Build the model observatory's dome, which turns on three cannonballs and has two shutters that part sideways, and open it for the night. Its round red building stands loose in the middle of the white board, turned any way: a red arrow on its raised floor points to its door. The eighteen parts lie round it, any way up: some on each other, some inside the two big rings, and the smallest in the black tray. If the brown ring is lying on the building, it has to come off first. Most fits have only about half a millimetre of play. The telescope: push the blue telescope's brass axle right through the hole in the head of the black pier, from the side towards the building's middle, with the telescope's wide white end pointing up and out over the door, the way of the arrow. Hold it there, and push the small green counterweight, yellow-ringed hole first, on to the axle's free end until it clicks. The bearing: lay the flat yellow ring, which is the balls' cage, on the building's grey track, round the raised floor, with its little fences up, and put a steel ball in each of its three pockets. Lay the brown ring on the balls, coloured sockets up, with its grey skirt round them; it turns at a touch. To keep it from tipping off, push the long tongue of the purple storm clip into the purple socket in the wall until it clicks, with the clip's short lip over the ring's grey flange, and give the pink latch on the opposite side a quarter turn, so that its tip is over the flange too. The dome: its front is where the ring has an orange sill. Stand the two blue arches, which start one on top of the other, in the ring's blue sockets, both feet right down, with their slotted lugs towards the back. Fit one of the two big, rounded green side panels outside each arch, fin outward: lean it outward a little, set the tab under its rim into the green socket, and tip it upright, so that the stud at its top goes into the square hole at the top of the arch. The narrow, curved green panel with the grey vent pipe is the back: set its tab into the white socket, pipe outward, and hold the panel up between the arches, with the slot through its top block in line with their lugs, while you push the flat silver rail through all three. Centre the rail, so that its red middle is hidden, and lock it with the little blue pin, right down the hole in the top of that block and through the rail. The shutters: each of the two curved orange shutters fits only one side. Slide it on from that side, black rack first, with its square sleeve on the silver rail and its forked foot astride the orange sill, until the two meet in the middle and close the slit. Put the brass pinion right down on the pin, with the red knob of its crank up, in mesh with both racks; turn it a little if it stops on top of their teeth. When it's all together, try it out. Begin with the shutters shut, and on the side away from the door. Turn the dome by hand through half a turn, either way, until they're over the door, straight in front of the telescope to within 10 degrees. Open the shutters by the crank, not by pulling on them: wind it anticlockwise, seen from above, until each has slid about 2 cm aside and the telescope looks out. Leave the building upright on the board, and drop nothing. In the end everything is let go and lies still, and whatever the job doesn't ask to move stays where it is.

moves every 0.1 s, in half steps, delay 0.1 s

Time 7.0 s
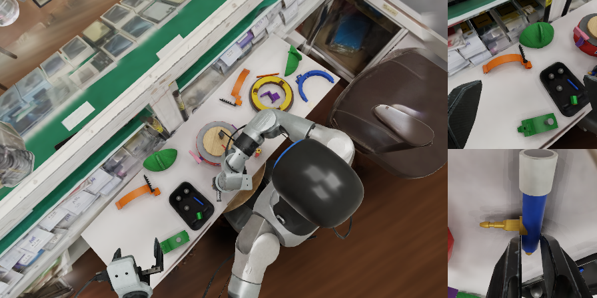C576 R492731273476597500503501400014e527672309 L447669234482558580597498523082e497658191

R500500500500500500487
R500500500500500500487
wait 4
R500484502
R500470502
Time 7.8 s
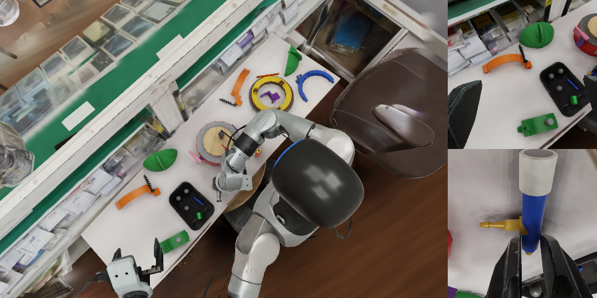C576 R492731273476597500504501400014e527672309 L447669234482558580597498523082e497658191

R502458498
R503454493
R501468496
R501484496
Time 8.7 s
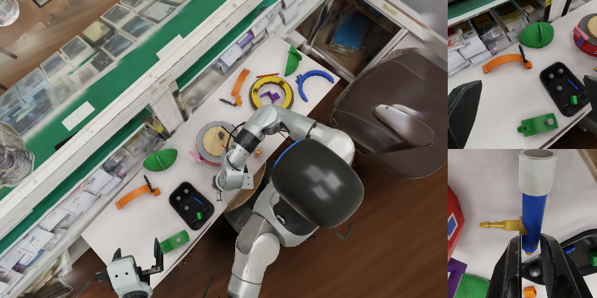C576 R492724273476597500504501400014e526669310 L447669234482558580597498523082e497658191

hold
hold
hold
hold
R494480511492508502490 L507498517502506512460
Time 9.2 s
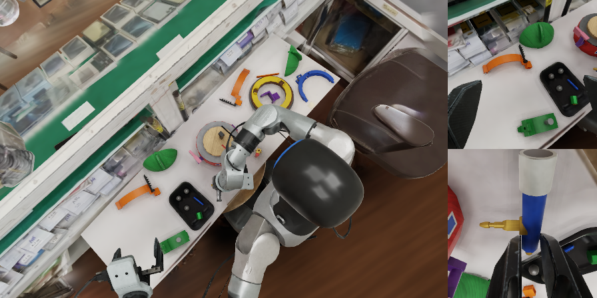C576 R492723273476597500504500400014e527668311 L447669234482558580597498523082e497658191

R488460525486516503490 L515498534506512521460
R478438547471532508490 L525502568509524537460
R471426561459542510490 L530508594513532546478
R465424572453550511490 L537512607514536554490
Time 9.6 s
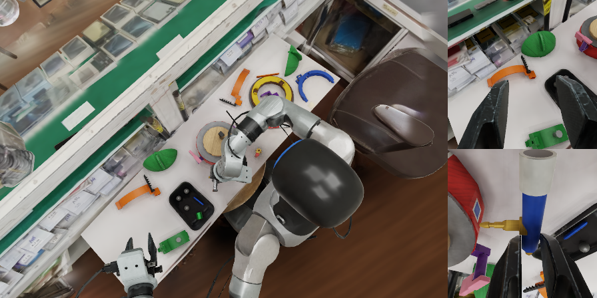C576 R489716281473596494489491401014e530666317 L449668241479551584598513517032e499663190

R463426570449550510490 L539516609514536554500
R460428577451554507490 L541518606513536555500
R459428583451554507490 L542518604511536555500
R458428589452556507490 L544520600511536557500
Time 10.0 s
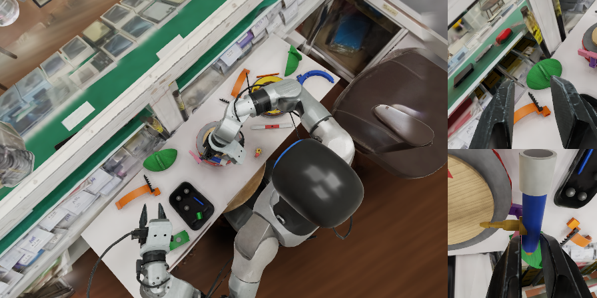C576 R483704295463590479460464416013e539662325 L454670259483535592590544500027e498673193

R455426592452556507490e512490508 L545520597513536557500
R457428586459552508490e500488502 L549520595513536557500
R462432579463548507490 L553522594513538557500e465520531
R471440561470538504490 L554522591513538557500
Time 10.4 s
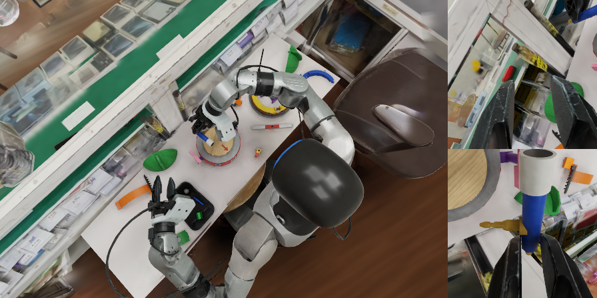C576 R476692311451582471438444445013e541659327 L461672276491523597567573489027e493679198

R473444548476532503490 L556524591513538555500
R480454522484522501490 L553524586509534549500
R487464507490514502490 L552526580506530544500
R492476500494508501490 L543524567504522534500
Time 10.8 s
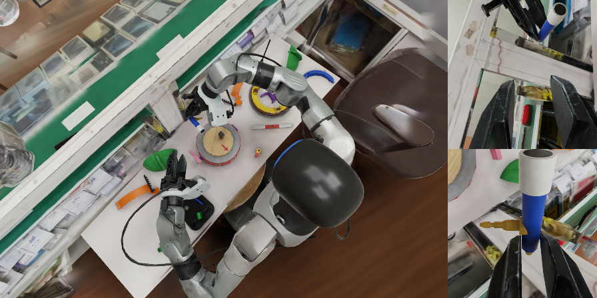C576 R472684318445578470431438463013e540656326 L468674292505514599536592485027e485682206

R496486499 L536520560505518526500
R498490500 L525516546503512514500
R498494500 L519512537502508508500
R498494500 L514506520
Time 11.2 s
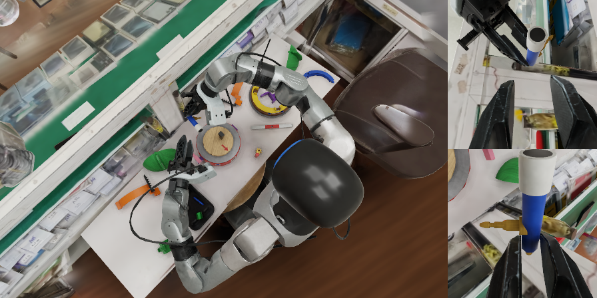C576 R471682318445578470430437466013e540656326 L473677302512513598521597485027e480685213

R498494502 L508500511
R498494502 L507496505
R498496502 L507494505
L507492505
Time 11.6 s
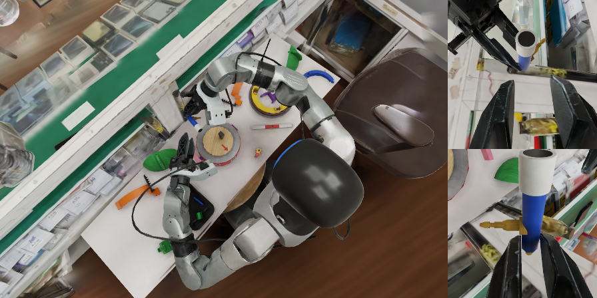C576 R471681318444577470431437466013e540655326 L474679303513514598520597484027e480685215

L507490503
L507494503
L504494501
L504496501
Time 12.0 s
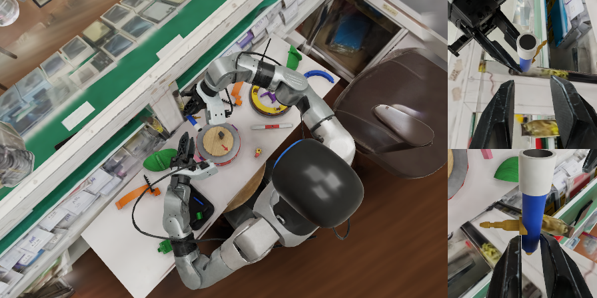C576 R471681318444577470430437466013e540655326 L474678304513513598520597484027e480685215

hold
hold
hold
hold
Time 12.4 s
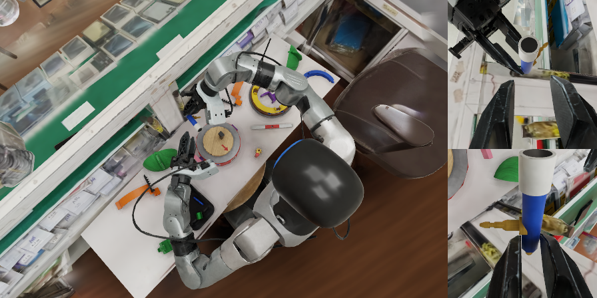C576 R471681318444577470430437466013e540655326 L475677304514513598519597485027e480686216

L505500515
L509498527502502500500
L510502531
L504508520
L499510516
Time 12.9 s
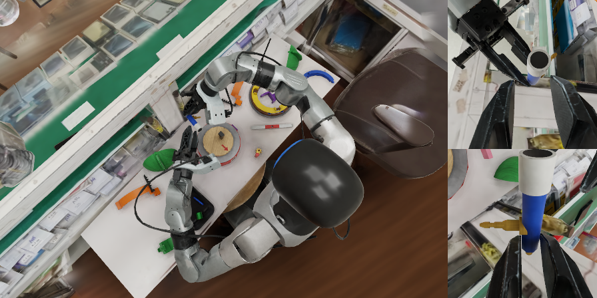C576 R471681318444577470430437466014e540655326 L477676308515510598520597487027e478687219

L499510516
L499510516
L498510511
L498508511
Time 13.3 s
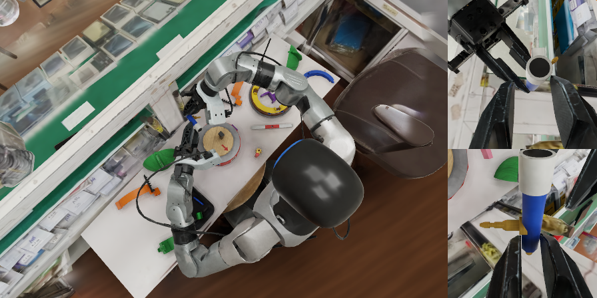C576 R471681318444577470430437466014e540655326 L477677311515511598520597486027e478687222

L498506511
L498506513
L499506515
L498506511
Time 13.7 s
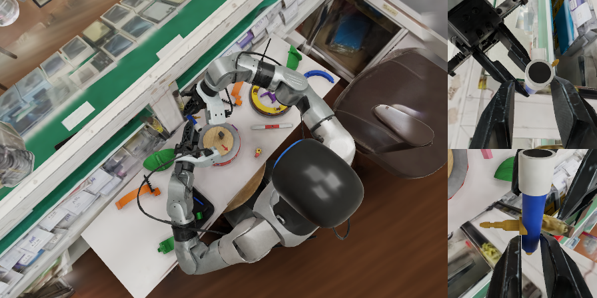C576 R471681318444577470430437466014e540655326 L477677312515511598520597486027e478688223

L497506505
L498506500
L498504500
L498504500
L498504500
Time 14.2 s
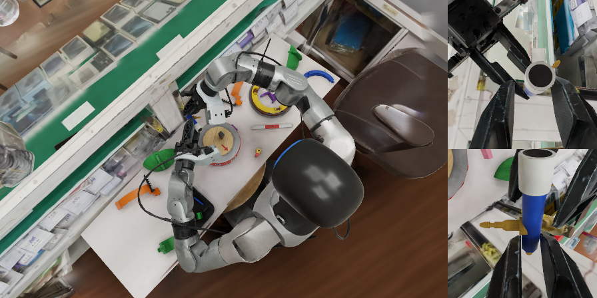C576 R471681318444577470430437466014e540655326 L477677313515511598520597486027e477688224

hold
hold
L500502500500500500474
L500502500500502500474
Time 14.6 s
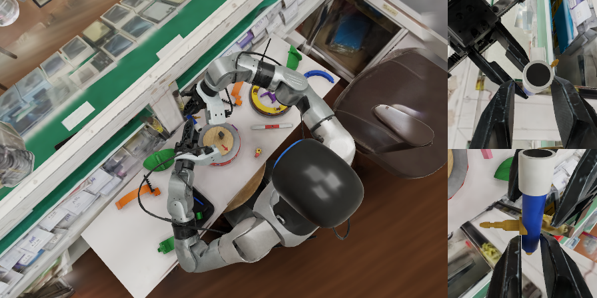C576 R471681318444577470430436466014e540655326 L477678313515512598519597485022e477688224

L500500500502502500485
L500498500502500500485
L500498500500500500485
hold
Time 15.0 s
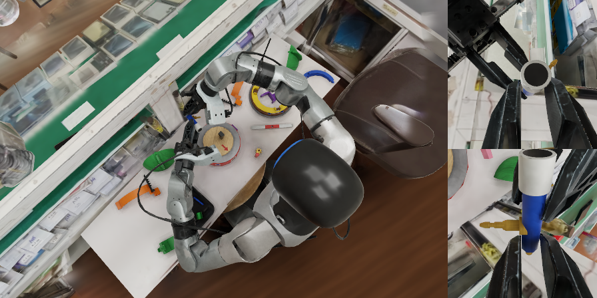C576 R471681318444577470430437466014e540655326 L477678313515512598519597485016e477688224

hold
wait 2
R500500500500500500514
R500500500500500500508
R500500500500500500505
